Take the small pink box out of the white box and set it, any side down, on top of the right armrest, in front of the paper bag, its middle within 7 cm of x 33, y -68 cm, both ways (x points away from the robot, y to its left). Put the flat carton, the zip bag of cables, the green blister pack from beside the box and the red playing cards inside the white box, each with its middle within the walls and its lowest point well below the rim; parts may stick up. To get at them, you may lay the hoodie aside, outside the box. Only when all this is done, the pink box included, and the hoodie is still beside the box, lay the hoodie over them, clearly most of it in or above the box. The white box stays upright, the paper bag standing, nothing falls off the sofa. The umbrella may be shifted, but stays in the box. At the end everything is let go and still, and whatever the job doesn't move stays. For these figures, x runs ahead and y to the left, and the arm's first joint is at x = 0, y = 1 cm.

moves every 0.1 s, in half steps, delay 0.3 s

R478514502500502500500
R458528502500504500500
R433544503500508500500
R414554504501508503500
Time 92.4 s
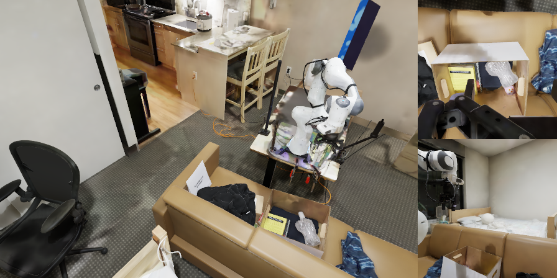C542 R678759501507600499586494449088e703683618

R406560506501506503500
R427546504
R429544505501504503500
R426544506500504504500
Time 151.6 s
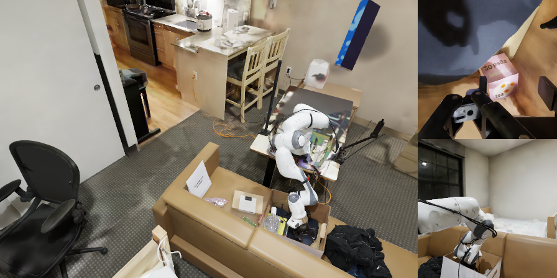C542 R668897429536584460587454483063e632766533

R491516479494494511500e524510481
R492514477494494511500e526508480
R491510479494494511500
R488506484494494511500
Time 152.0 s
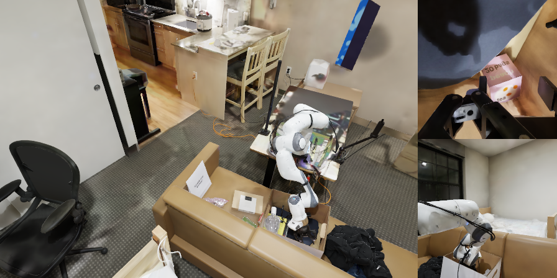C542 R668900427536584459587454483063e634769532

R484504487494494511500
R480502491495496509500
R480502491495496509500
R481500492495496509500
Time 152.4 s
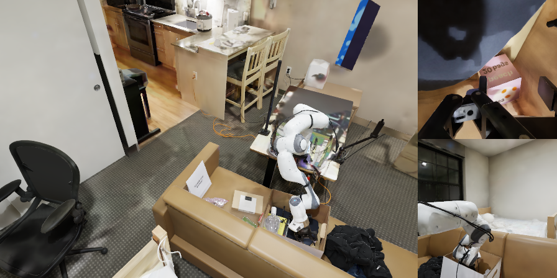C542 R670902425536584459588455483063e636771531

R485500494495496509500
R488500496496498507500
R494500499
R497498501
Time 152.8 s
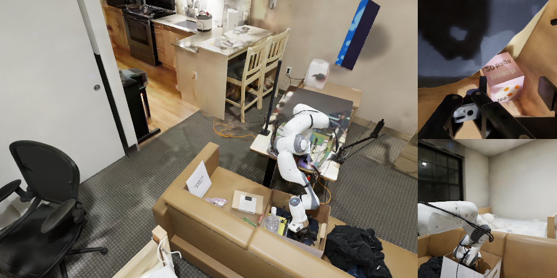C542 R669902425535584458588455484063e636771531

R497496501
R497494501
R496494503
R498496504
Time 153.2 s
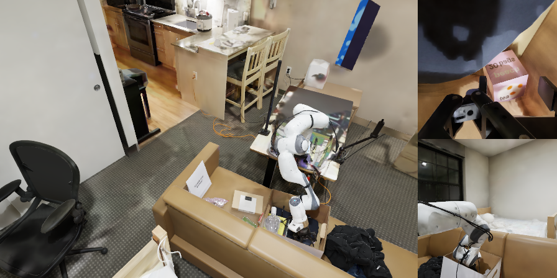C542 R668902424533584457589457486063e637771530

R502498505
R503500506
R506500506
R506500506
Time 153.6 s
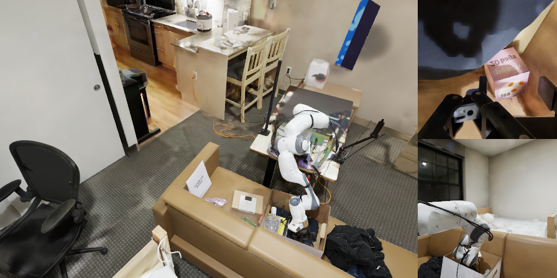C542 R667902424533584457590458486063e637771530

R504498505
R503498504
hold
hold
hold
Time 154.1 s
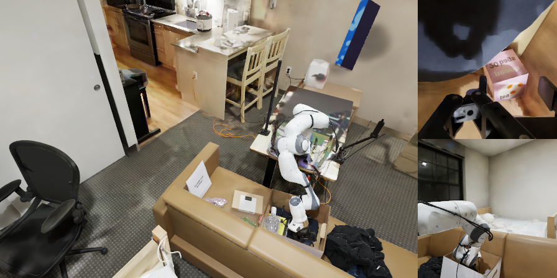C542 R668902424533584457590458486063e637771530

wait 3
R503506490501500498506
R508512481501500498506
R513524466500500500505
R516532452
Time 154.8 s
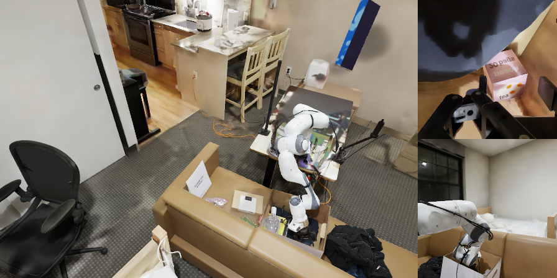C542 R668902424533584457590458486064e637770530

R517534450
R514540457
R509544466
R504544475
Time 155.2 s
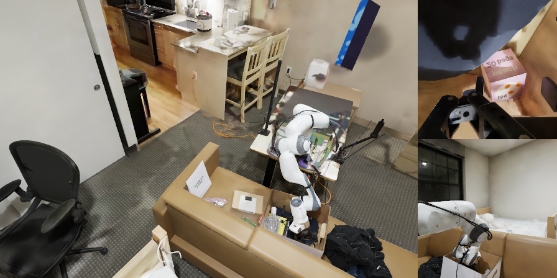C542 R669902422533585458590459487069e639771528

R501544480e524552497
R502542483e524548497
R504540484
R501534485
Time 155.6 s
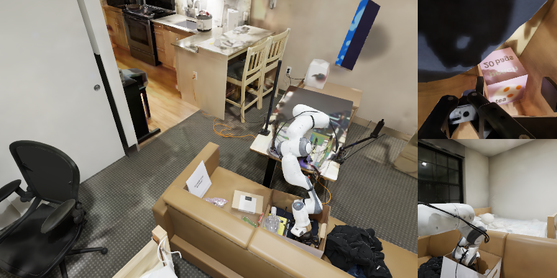C542 R671906419532585458590459486069e643775527

R499536488
R498538490
R498536490
R498532490
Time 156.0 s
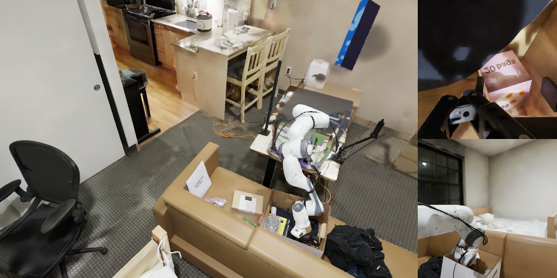C542 R672909418533585458590458485069e645778526

R498526490
R500524491
R499522493
R499520493
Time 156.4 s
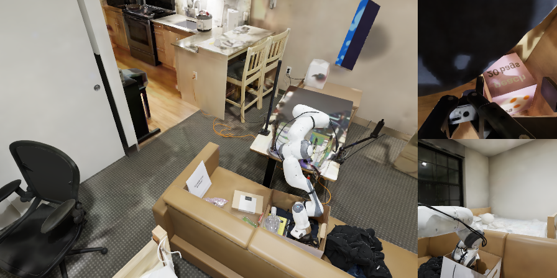C542 R671911418532585458590458485069e646780526

R499518493
R497514496
R496510498
R496506500
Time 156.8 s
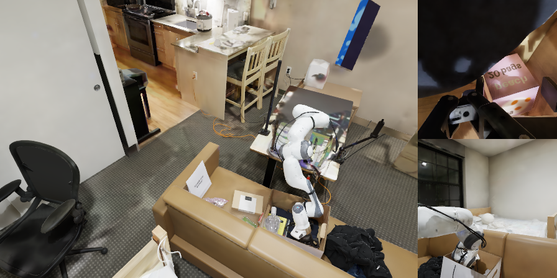C542 R672912418533585458590458486069e646781526

R496502503
R498500504
R498498504
R498498504
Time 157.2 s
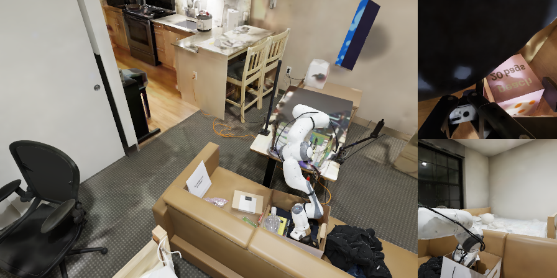C542 R672913417533584457590458487069e647784527

R498498504
R498498504
R498498504
R498498504
R498498504
R498498504
R498498504
R498498504
R498498504
R498498504503500499460
R498498504503500499460
R500498504503500499460
R502498501500500500460
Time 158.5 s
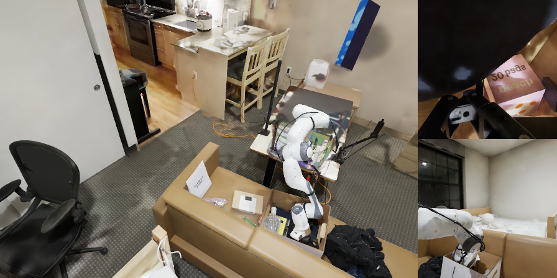C542 R671914417533584457590458486068e647784527

R502498501500500500460
R502498501500500500460
hold
hold
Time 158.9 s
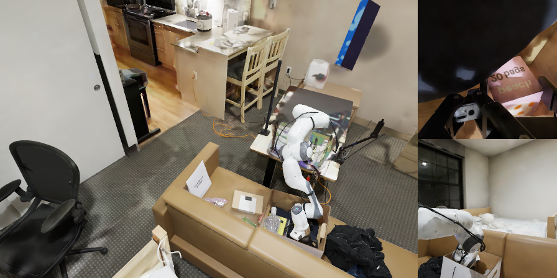C542 R671914417533584458590458486061e647784527

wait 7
R494474503
R485450508
R463412523500508500490
R443382535501516503490
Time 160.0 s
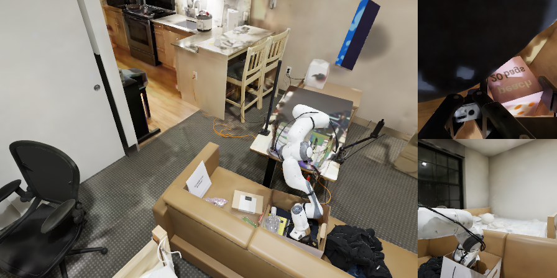C542 R671913417533584458590458487061e646783527

R424370553501526503490
R417366571504536502490
R415370584504540502490
R420372586504542502490
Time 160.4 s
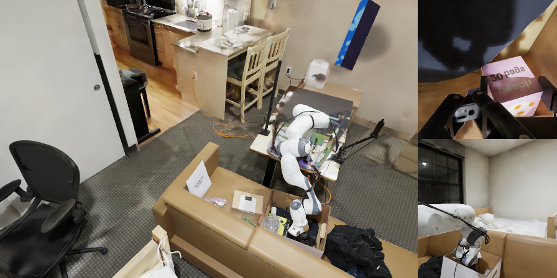C542 R665904420531584456589458482061e641773528

R424370584504544502490
R429368578504544502490
R432366572501542503490
R432366568501542503490
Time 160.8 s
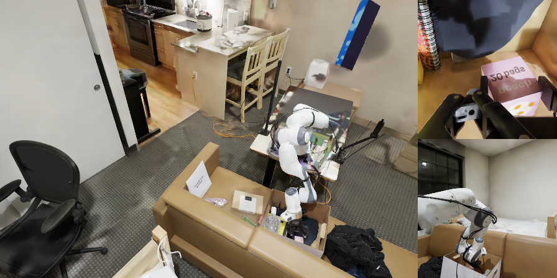C542 R649888432520586453583459463061e634751532

R434366564498542504490
R433368562498542504490
R435368558498542504490
R435370554498540504490
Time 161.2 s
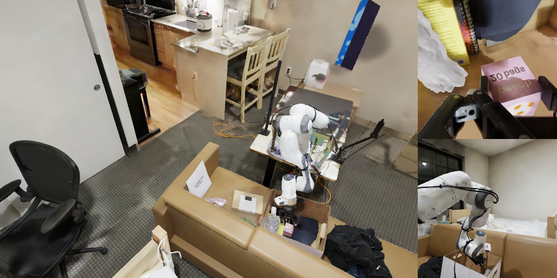C542 R634873445507587452572462442061e635731538

R432374555498540504490
R430378555496540503490
R440400549496536503490
R451418542497530501490
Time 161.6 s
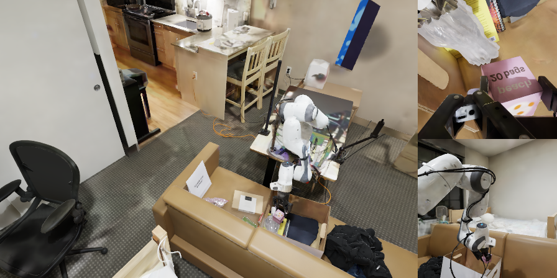C542 R620857459494588454557465425061e639714546

R460434533497526501490
R479452509497516501490
R476460507497516501490
R472466510497516501490
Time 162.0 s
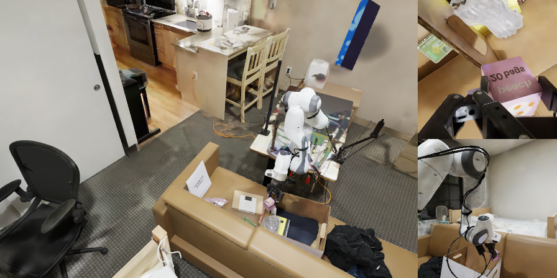C542 R606845473482588457539466414061e644702553

R462468516497520501490
R472470501496514500490
R471474503496514500490
R468476505496514500490
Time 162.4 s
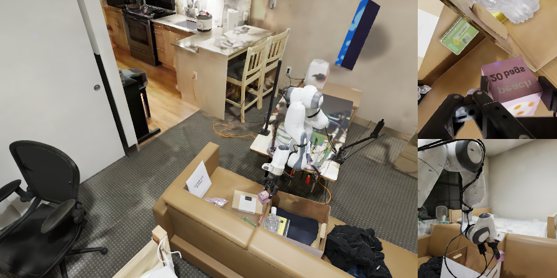C542 R600841481477589460529467410061e647698557

R458480516496516503490
R467480503496512503490
R464482504496512503490
R461482504495514502490
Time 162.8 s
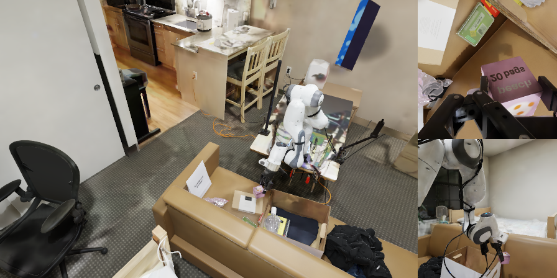C542 R592840492471589465516468406061e648696559

R453482511495516502490
R462482498494512503490
R459482501495512504490
R456484502495514504490
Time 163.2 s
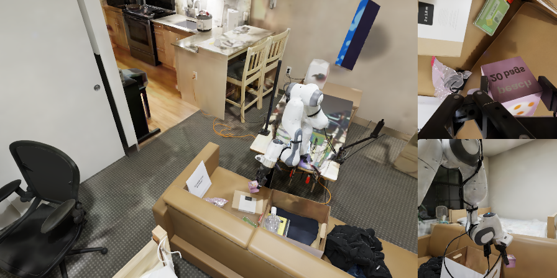C542 R585839501467589470505470405061e648695561

R448484508495516504490
R458484494495510504490
R455484494495510504490
R452484497495514504490
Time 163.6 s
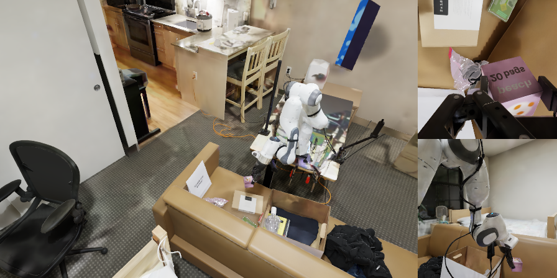C542 R577839511463589475493470405061e647695563

R443486506495516504490
R451486490495510504490
R448488488497510505490
R441488491497512505490
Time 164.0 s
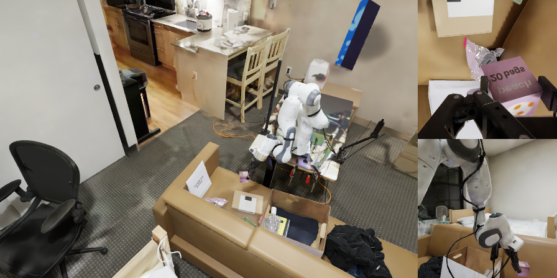C542 R571839521460589480482471406061e647695564

R431490497498516504490
R442492481496510503490
R440496481496510503490
R435500486496510503490
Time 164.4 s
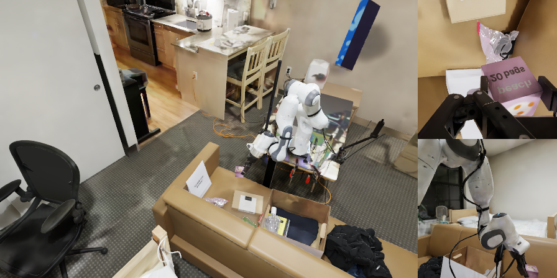C542 R564837532456589486471471409061e646695564

R428502495498514504490
R436506484499510502490
R432508484499510502490
R429508485498510504490
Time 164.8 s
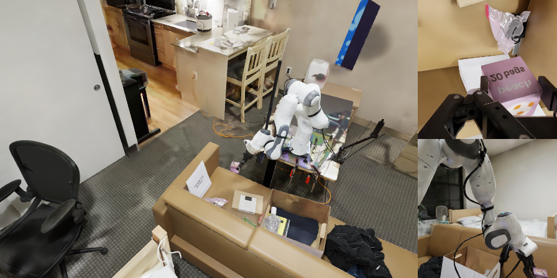C542 R557836541454588491461471413061e646695565

R420508493500514504490
R429510485501508503490
R424510485501508503490
R421510487500510504490
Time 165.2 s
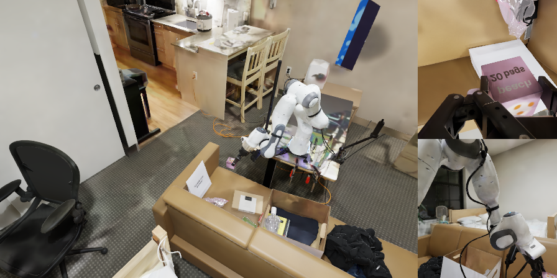C542 R550835550453588497450471418061e645696564

R413510497500514504490
R422510485503508504490
R419512486503508504490
R415512489503510504490
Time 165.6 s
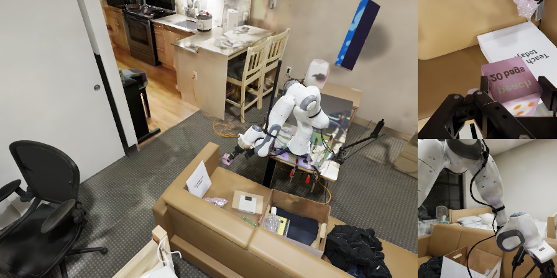C542 R543835559453588503441471425061e643698562

R409512497503512504490
R419512486503506504490
R415512489504508505490
R412514491504510505490
